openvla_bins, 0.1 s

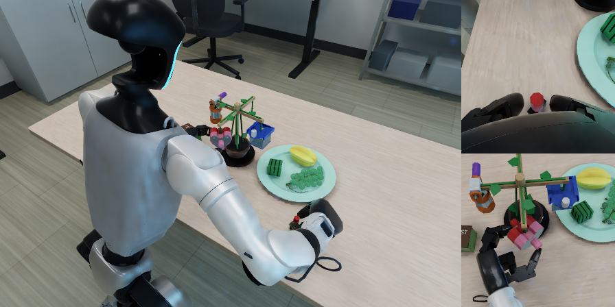R 172 172 752, -57 23 79, 59 -55 59, 29, tips -34 66 133, -35 101 126, -59 42 53. L -38 -35 879, 100 -6 5, -7 -68 73, 61, tips 29 48 119, 30 118 123, 54 44 49. Camera 694, 0 -73 -68

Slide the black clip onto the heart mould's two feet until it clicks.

128 128 128 128 128 128 94 128 128 128 128 128 128 128 128 128 128 128 128 128 128 128 178 128 128 128 128 128 128 128 128 128
